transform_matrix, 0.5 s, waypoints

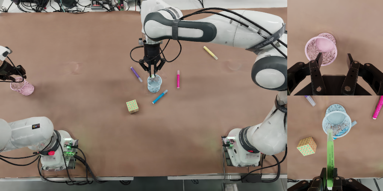R 316 -20 243, -54 -4 -84, 7 -100 1, 14. L 353 758 138, 0 0 -100, 35 -94 0, 56. Camera -95 25 1038, 35 0 -94, -1 -100 -1
right matrix: 0.841 0.067 -0.537 0.316 0.053 -0.998 -0.042 -0.020 -0.538 0.006 -0.843 0.243; gripper: 0.014
left matrix: 0.935 0.353 -0.004 0.353 0.353 -0.935 0.001 0.758 -0.003 -0.002 -1.000 0.138; gripper: 0.056

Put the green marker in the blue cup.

right matrix: 0.739 0.020 -0.673 0.305 0.019 -1.000 -0.009 -0.044 -0.673 -0.006 -0.739 0.239; gripper: 0.000
left matrix: 0.936 0.353 -0.004 0.353 0.353 -0.936 0.001 0.758 -0.004 -0.002 -1.000 0.138
